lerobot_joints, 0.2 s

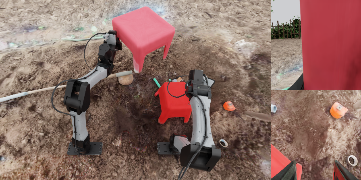R joints -10 62 66 -66 34 21, 217 -400 629, 29 -62 -73, -69 -66 28, 46. L joints -19 116 90 41 -7 2, 585 79 765, 94 -21 27, -22 -98 -1, 15. Camera -170 -36 1296, 55 0 -84, 0 -100 0
{"right_j1.pos": -10.4, "right_j2.pos": 62.0, "right_j3.pos": 65.8, "right_j4.pos": -65.5, "right_j5.pos": 33.6, "right_j6.pos": 21.0, "right_grip.pos": 47, "left_j1.pos": -19.3, "left_j2.pos": 115.7, "left_j3.pos": 90.3, "left_j4.pos": 41.3, "left_j5.pos": -6.6, "left_j6.pos": 2.2, "left_grip.pos": 16}

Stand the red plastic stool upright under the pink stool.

{"right_j1.pos": -19.5, "right_j2.pos": 62.3, "right_j3.pos": 68.3, "right_j4.pos": -67.1, "right_j5.pos": 29.6, "right_j6.pos": 17.6, "right_grip.pos": 47, "left_j1.pos": -19.3, "left_j2.pos": 115.7, "left_j3.pos": 90.3, "left_j4.pos": 41.3, "left_j5.pos": -6.6, "left_j6.pos": 2.2, "left_grip.pos": 0}
